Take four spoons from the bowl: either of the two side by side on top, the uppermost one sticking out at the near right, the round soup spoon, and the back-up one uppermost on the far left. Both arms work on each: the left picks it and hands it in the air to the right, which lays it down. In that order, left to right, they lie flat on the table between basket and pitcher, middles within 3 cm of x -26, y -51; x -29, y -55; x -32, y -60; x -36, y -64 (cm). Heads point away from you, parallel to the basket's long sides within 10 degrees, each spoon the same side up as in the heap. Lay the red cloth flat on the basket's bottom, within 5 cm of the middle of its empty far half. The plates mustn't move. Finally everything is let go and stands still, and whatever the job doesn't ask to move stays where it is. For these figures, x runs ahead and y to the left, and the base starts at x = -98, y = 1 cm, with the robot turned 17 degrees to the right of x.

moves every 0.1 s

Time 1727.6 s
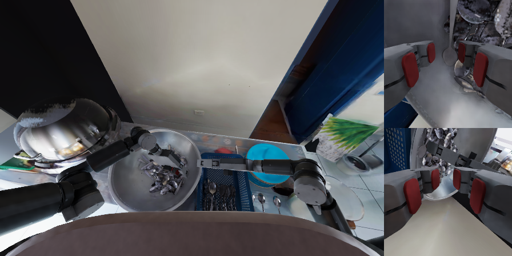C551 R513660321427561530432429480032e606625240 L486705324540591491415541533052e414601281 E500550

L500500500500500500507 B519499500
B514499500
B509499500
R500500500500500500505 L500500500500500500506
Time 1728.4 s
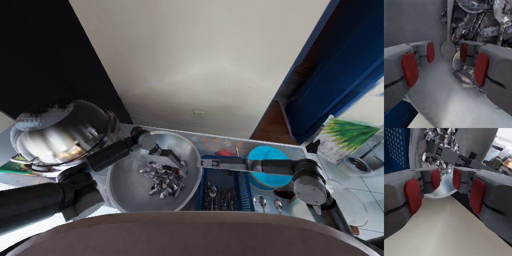C551 R510663316427561531432429481031e601628233 L482708319540591491415541534057e409604277 E500550

hold
R500500499500500500506 L500501500500500500507
hold
hold
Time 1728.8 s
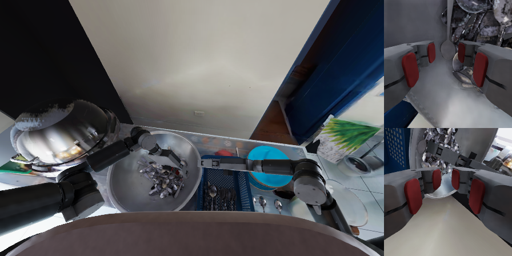C551 R510663316427561531432429481027e601628233 L482708319540591491415541534051e409604277 E500550

R500500500500500500507 L500500500500500500508
hold
hold
R500500500500500500506 L500500500500500500508
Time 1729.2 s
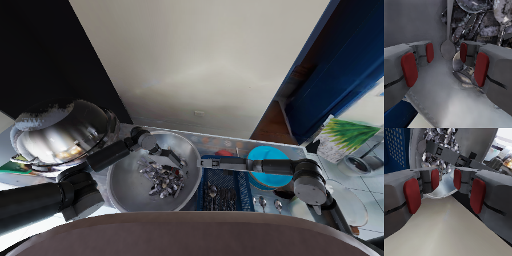C551 R510663316427561531432429481034e601628233 L482708319540591491415541534057e409604277 E500550

hold
hold
R500500500500501500505 L501500500500500500506
hold
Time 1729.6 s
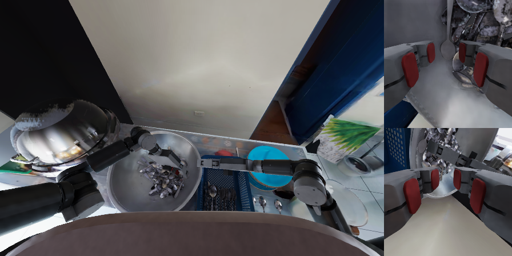C551 R510663316428562532432430481034e601628233 L482708319540591491415541534054e409604277 E500550

hold
R501500501500500500506 L500500500500500500505
R500501500
hold
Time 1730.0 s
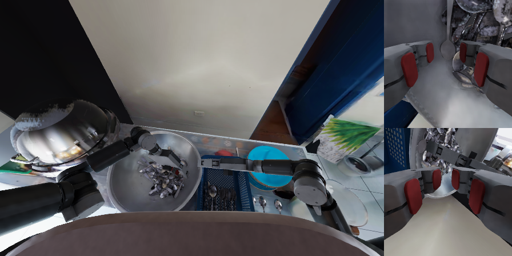C551 R510663316428561532432429481030e601628233 L482708319540591491415541534058e409604277 E500550

hold
hold
L500500500500500500505
hold
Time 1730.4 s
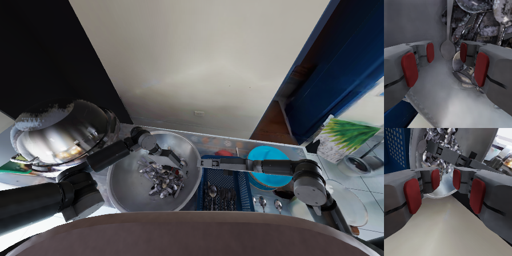C551 R510663316428561532432429481033e601628233 L482708319540591491415541534055e409604277 E500550

hold
L500500500500500500505
hold
R500500500500500500505
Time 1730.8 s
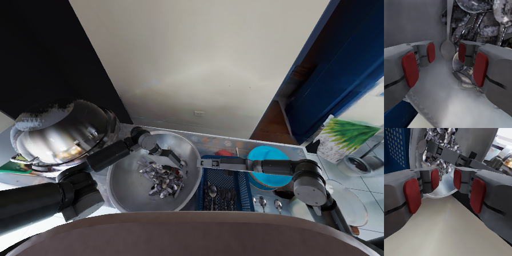C551 R510663316428561532432429481033e601628233 L482708319540591491415541534055e409604277 E500550

L500500500500500500505
hold
R500500500500500500506
L500501500500500500505
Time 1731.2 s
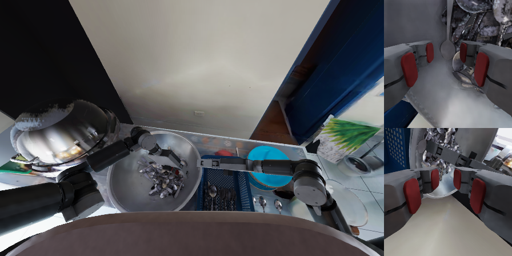C551 R510663316428561532432429481034e601628233 L482708319540591491415541534058e409604277 E500550

hold
hold
L500500500500500500506
hold
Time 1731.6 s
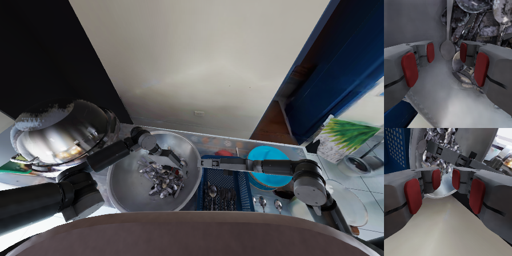C551 R510663316428561532432429481031e601628233 L482708319540591491415541534054e409604277 E500550

hold
L500500500500500500508
hold
hold
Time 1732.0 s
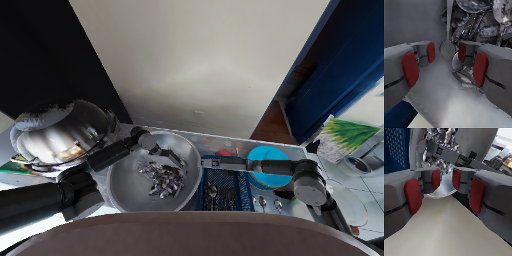C551 R510663316428561532432429481032e601628233 L482708319540591491415541534056e409604277 E500550

R500500500500500500505 L500500500500500500507
hold
hold
R500500500500500500507 L500500500500500500505
